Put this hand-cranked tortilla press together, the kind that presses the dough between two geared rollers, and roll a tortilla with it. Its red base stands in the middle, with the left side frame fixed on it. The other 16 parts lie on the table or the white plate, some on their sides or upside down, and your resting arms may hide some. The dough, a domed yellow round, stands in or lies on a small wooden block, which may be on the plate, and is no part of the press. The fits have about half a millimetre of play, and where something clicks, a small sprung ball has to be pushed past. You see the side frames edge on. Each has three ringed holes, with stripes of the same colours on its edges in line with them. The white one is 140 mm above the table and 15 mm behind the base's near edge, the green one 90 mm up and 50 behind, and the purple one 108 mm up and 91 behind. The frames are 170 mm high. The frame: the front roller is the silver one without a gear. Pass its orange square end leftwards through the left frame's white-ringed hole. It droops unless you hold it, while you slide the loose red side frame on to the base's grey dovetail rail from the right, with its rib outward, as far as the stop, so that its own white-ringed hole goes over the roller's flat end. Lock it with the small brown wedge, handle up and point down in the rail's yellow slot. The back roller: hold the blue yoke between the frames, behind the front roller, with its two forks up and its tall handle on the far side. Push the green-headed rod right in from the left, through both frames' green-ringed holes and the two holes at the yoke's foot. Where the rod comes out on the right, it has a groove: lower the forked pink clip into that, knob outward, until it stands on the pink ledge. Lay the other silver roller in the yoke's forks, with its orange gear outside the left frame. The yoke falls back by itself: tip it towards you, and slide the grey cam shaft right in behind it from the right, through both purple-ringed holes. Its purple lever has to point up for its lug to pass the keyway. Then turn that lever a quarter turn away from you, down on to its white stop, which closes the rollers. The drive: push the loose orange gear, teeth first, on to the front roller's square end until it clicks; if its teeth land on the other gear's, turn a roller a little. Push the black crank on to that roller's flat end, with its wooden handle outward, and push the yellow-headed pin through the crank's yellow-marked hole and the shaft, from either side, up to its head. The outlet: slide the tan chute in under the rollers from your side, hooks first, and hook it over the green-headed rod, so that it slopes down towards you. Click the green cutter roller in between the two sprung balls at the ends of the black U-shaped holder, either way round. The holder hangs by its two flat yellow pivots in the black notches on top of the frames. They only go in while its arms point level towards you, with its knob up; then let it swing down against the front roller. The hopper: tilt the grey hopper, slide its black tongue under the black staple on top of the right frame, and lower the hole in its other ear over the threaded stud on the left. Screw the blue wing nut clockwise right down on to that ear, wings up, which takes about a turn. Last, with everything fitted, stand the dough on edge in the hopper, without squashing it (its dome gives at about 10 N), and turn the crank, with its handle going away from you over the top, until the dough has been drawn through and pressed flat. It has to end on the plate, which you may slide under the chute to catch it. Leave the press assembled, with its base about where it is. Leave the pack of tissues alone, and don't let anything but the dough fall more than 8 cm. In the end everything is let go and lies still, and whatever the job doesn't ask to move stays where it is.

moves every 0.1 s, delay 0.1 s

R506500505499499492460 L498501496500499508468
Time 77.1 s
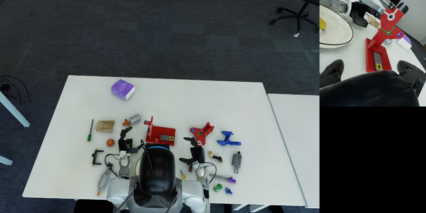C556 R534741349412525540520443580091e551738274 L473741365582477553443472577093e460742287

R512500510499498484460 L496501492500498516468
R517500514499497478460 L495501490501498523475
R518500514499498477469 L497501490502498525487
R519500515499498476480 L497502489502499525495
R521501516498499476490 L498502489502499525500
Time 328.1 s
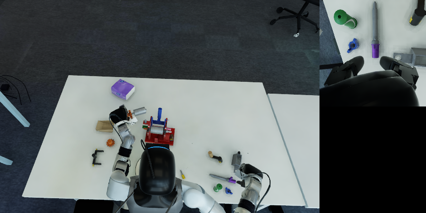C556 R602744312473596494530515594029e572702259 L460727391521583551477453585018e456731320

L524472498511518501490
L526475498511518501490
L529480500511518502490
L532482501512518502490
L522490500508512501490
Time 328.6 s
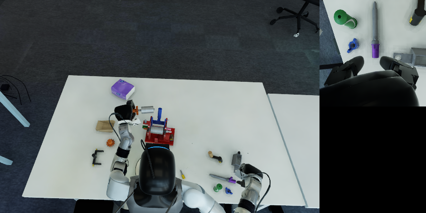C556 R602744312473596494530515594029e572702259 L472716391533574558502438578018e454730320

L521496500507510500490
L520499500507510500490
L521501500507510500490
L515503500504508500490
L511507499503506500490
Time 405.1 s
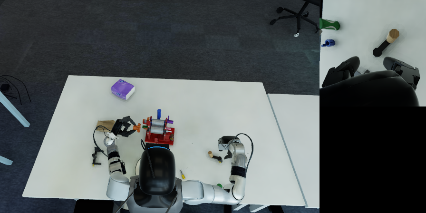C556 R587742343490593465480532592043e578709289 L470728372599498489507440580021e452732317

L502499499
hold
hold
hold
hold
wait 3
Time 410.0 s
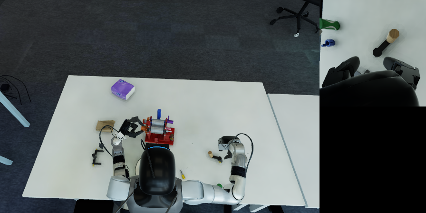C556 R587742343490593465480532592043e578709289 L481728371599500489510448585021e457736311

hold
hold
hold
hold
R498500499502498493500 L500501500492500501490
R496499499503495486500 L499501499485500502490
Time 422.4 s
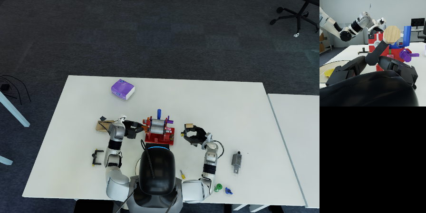C556 R536731364401487502501506600019e556736300 L481728370599501487509568573021e448723325

R481494502502501512490
R483494501502500509490
R483495501501500509490
R482495500500500509490
R482495500500500510490
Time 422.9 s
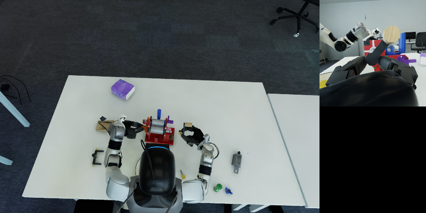C556 R532730365404472508506508599019e551738299 L481728370599501487509568573021e448723325

R482494499501500509490
R485494499502499506490
R487494498502497503490
R489495498502496501490
R489495498502496501490
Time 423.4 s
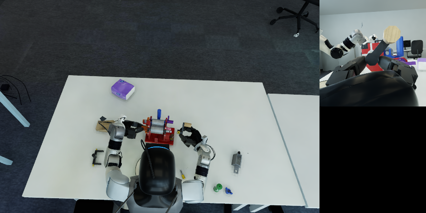C556 R531730365406467511509509599019e548739299 L481728370599501487509568573021e448723325

R489495498502496500490
R489495498502496500490
R488495498502496500490
R488495498502496500490
R489495498502496500490
R488495498502496500490
R488495498503496500490
R489495498503496500490
R489495498503495500490
R488496497502495501490
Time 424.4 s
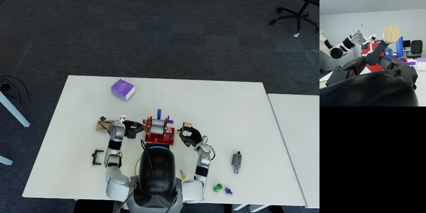C556 R531730365406467512509508599019e548739299 L481728370599501487509568573021e448723325

R488496498502496501490
R488495498502496500490
R488495498502496500490
R489495498502496500490
R489495498502496500490
R489495498502496500490
R489495498502496500490
R489495498502496500490
R489495498502496500490
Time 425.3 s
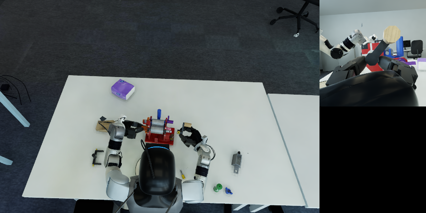C556 R530730365406467511509509599019e548739299 L481728370599501487509568573021e448723325

R490496498502496501490
R491496498502496501490
R491496498502497500490
R491497499502497500490
R492497499501497500490
R492497499501497500490
R492497499501497500490
R492497499502497500490
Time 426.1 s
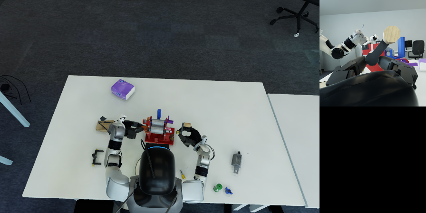C556 R530730365406466510508509599019e548739299 L481728370599501487509568573021e448723325

R492497499502497500490
R492497499502497500490
R492497499501497500490
R492498499501497500490
R494498499
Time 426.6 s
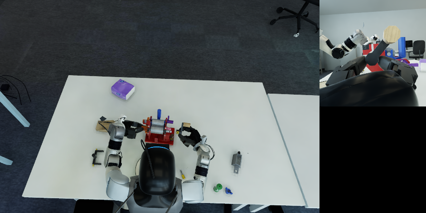C556 R529730365406467509507508599019e548739299 L481728370599501487509568573021e448723325

R495497499
R495497499
R495497499
R495497499
R495497499
R496498500
R497499500
hold
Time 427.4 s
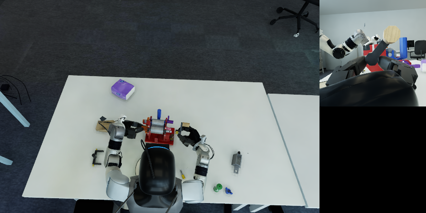C556 R528729365406467508505507600019e547739299 L481728370599501487509568573021e448723325

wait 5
R496500500
R493501500500499500490
R490502501500498500490
R490502501
R492502501
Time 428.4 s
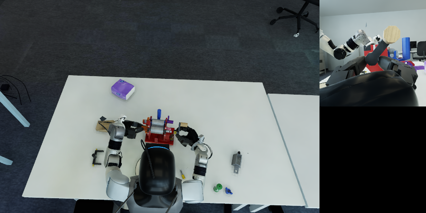C556 R525729365406465505503506600019e547740299 L481728370599501487509568573021e448723325

R495502501
R496501501
R496501500
R496502501
R496502501
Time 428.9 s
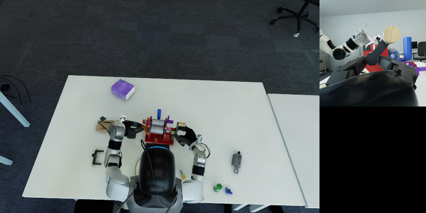C556 R523729365406465505503507600019e545740300 L481728370599501487509568573021e448723325

R495502501
R495502501
R495501501
R496500502
R497500501
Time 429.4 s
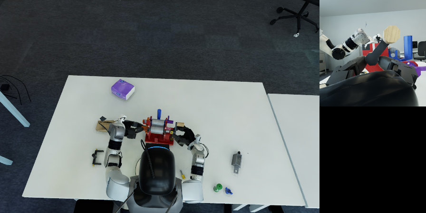C556 R521730366406465505503507600019e545740300 L481728370599501487509568573021e448723325

hold
hold
hold
hold
hold
hold
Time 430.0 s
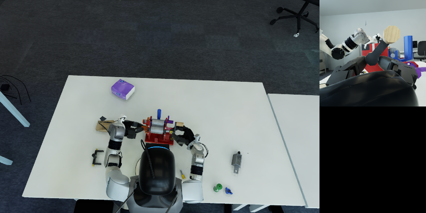C556 R521729366406466505503507600019e544740300 L481728370599501487509568573021e448723325

hold
R499500500
hold
R498500500
R497500499
R497501500
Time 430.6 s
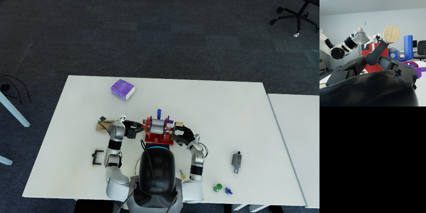C556 R520729366406466506503507600019e544740300 L481728370599501487509568573021e448723325

R497501500
R497501501
R497501501500500499490
R498500501
R498499501
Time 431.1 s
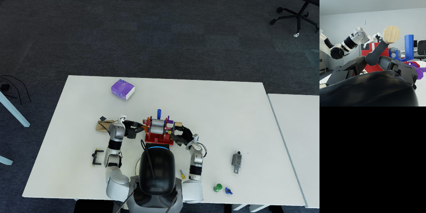C556 R519730366406467506503507600019e543740300 L481728370599501487509568573021e448723325

R498499500
hold
hold
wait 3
R499500500500500500529
R499500500500500500529
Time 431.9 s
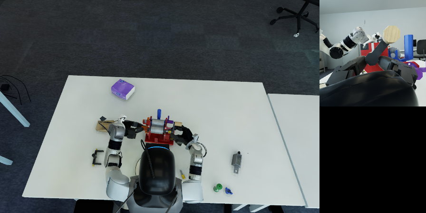C556 R519730366406467506504507600019e543740300 L481728370599501487509568573021e448723325

R499500500500500500522
R501500500500500500515
R501500500500500500510
R501500500500500500508
R501500500500500500506
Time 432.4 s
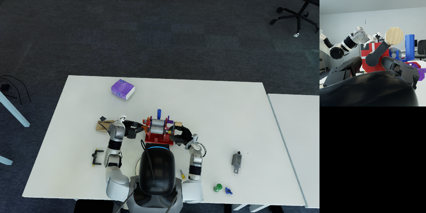C556 R518730366406467505503507600036e543740300 L481728370599501487509568573021e448723325

R501500500500500500505
R501500500500500500505
R501500500500500500505
R501500501500500500505
R501500501
hold
R502501500
R502501500
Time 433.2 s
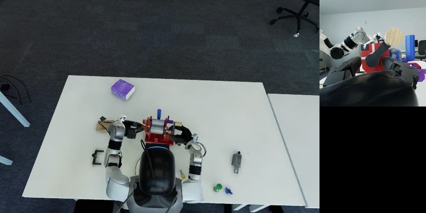C556 R518729366406467505503507600038e544740300 L481728370599501487509568573021e448723325

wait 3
R507503500
R514505500
R526509499
R535512498
R525509498
R516506499501504493500
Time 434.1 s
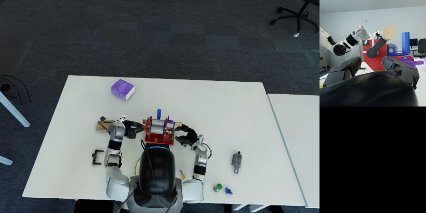C556 R528733365405468505503507600038e548739299 L481728370599501487509568573021e448723325

R509503498502506486500
R509504497503508479500
R507504497504508477500
R505504496505507477500
R504503495506507477500
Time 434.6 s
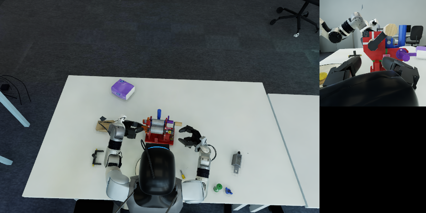C556 R531734364401492513513501599038e551739295 L481728370599501487509568573021e448723325

R503503495508506477500
R503503494509506477500
R503503494510505477500
R503502494510504477500
R502501494511503477500
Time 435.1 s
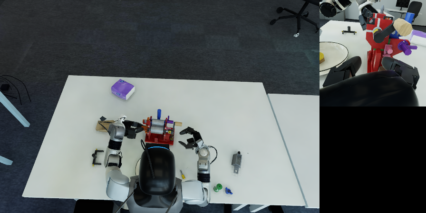C556 R532736361405525520516483597038e554738289 L481728370599501487509568573021e448723325

R502501494512503477500
R502501493513502478500
R502500493514502478500
R502500493515501479500
R501499494515500479500
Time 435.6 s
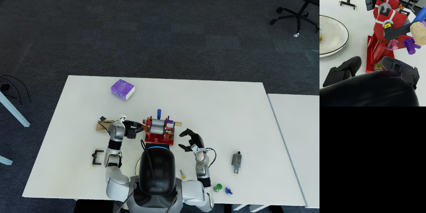C556 R532737358416546527511465593038e556737285 L481728370599501487509568573021e448723325

R502499494515499479500
R502499493516498479500
R502499492516497480500
R501498492516497480500
R502498492516496481500
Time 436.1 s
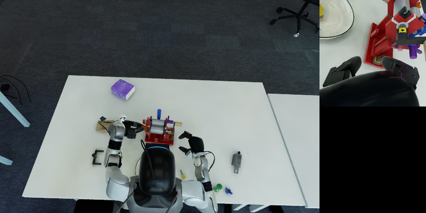C556 R532737355430562535493445583038e559735280 L481728370599501487509568573021e448723325

R502498492515496481500
R502499494511497487500
R503500497506499493500
R503499499503500497500
R504501500
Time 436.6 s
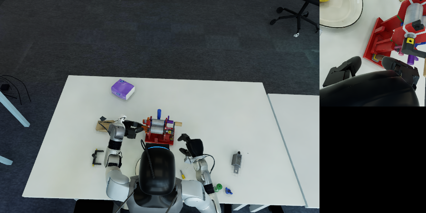C556 R531736352438567541479436574038e560733277 L481728370599501487509568573021e448723325

R505502500
R505502500
R505501500
R505502501
R505502501
R505502501
R505501500
R505501500
R504500500
R504500501
R504500500
R504500500
R504500500
R503500500
R503500500
R503500500
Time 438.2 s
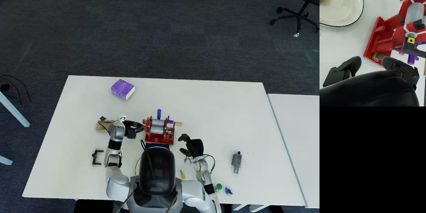C556 R532736352439568541479436574038e561733276 L481728370599501487509568573021e448723325

R502500500
R502500500
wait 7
R500500497505497494500
R500500493510495488500
R500500489513492484500
R501501489513491483500
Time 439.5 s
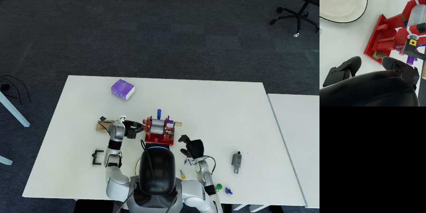C556 R532736350447571546466432565038e563730274 L481728370599501487509568573021e448723325

R501501488513489483500
R502502488513489483500
R503503486512489484500
R503503485512488484500
R503503484511487484500
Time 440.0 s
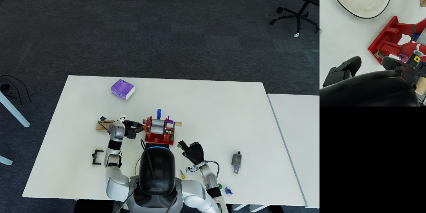C556 R533736344456574551442433546038e566726271 L481728370599501487509568573021e448723325

R504504483510487484500
R505505482509487484500
R505506481508486484500
R505506480507485484500
R505507478506485484500
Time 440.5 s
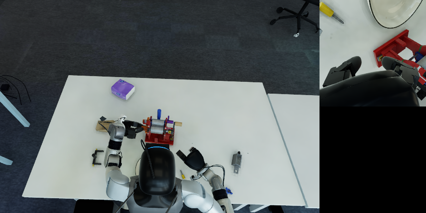C556 R534738336464577553418447522038e570719268 L481728370599501487509568573021e448723325

R504507477505485484500
R504508477505484484500
R504509477503484484500
R505510476501484484500
R504511477499484484500
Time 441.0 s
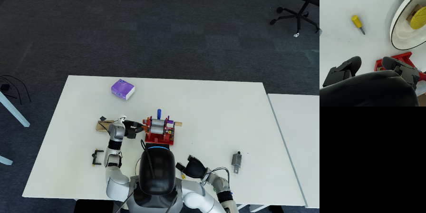C556 R535742325471582549405468497038e572713265 L481728370599501487509568573021e448723325

R504511480498486485500
R503509486498490490500
R503508489497492491500
R502508491496493491500
R502508491496493491500
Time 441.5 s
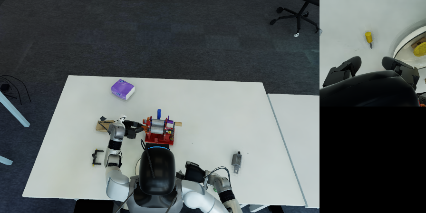C556 R535745319478588543403486480038e574708266 L481728370599501487509568573021e448723325

R502508492496495493500
R502509494495495493500
R501510495494494492500
R501510495493493491500
R501509495493495493500
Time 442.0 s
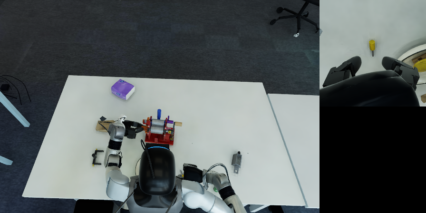C556 R535748317486592537405498469038e576706269 L481728370599501487509568573021e448723325

R500505496494499497500
R500503497496501500500
R500501498497502501500
R500501498497502501500
R500501498497502501500
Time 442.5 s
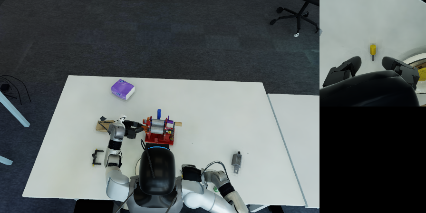C556 R536749316489594534406501467038e577706272 L481728370599501487509568573021e448723325

R500501499498501502500
hold
hold
R502501500
R502501500
